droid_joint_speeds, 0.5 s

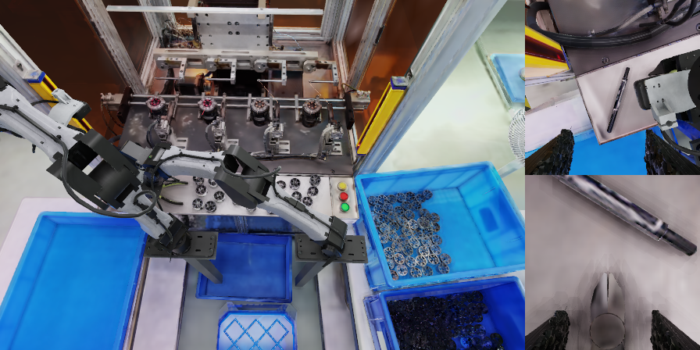R joints 71 149 127 -42 -7 -14, 177 356 17, 3 46 -89, 100 -7 0, 53. L joints 60 96 102 -93 20 79, 195 452 247, 31 -12 -94, -35 -94 1, 46. Camera -199 -24 856, 46 1 -89, 3 -100 0

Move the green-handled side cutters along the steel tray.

[0.00, -0.01, -0.01, 0.01, 0.00, 0.00, 0.45, 0.00, 0.00, 0.00, 0.00, 0.00, 0.00, 0.51]
